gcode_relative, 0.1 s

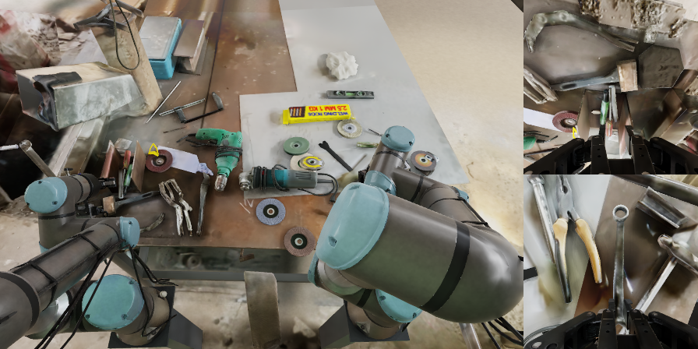R 331 -360 65, -1 0 -100, -95 -31 0, 15. L 377 484 136, 61 8 -79, -12 99 0, 30. Camera -160 -17 969, 55 0 -83, -2 -100 -1

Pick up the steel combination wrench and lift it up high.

T1 G91 G1 X-0.1 Y0.2 Z0.4 A0.0 B0.0 C0.0 S0.2
T2 G91 G1 X0.0 Y0.0 Z0.0 A0.0 B0.0 C0.0 S29.7
